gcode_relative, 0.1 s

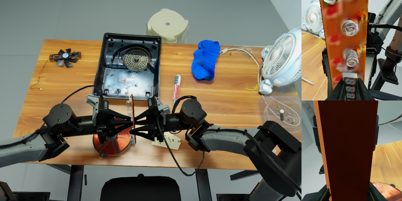R 223 3 181, -13 99 -1, 95 12 -27, 37. L 228 18 214, 13 -99 -2, -95 -13 27, 13. Camera -1 -29 818, 45 -3 -89, 1 -100 4

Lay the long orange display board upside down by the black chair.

T1 G91 G1 X-0.7 Y0.2 Z-1.2 A0.0 B0.0 C0.0 S0.0
T2 G91 G1 X0.0 Y0.0 Z0.0 A-0.5 B0.0 C0.0 S25.9
